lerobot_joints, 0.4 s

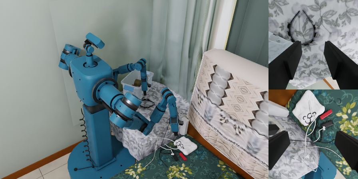R joints 134 -108 92 115 -29 -142 -153, 385 -418 169, 25 -1 -97, -66 -73 -16, 72. L joints 28 113 -43 -65 -32 115 -25, 488 58 166, 8 -3 -100, -59 -81 -2, 36. Camera -543 -1209 1314, 48 67 -56, 81 -59 0
{"right_j1.pos": 133.8, "right_j2.pos": -108.3, "right_j3.pos": 92.0, "right_j4.pos": 115.1, "right_j5.pos": -28.6, "right_j6.pos": -141.8, "right_j7.pos": -153.1, "right_grip.pos": 100, "left_j1.pos": 28.4, "left_j2.pos": 113.2, "left_j3.pos": -43.2, "left_j4.pos": -65.0, "left_j5.pos": -32.4, "left_j6.pos": 115.1, "left_j7.pos": -24.6, "left_grip.pos": 50}

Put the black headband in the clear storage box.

{"right_j1.pos": 133.8, "right_j2.pos": -108.3, "right_j3.pos": 92.0, "right_j4.pos": 115.1, "right_j5.pos": -28.6, "right_j6.pos": -141.8, "right_j7.pos": -153.1, "right_grip.pos": 100, "left_j1.pos": 29.5, "left_j2.pos": 113.2, "left_j3.pos": -36.6, "left_j4.pos": -53.7, "left_j5.pos": -36.7, "left_j6.pos": 106.2, "left_j7.pos": -16.8, "left_grip.pos": 47}
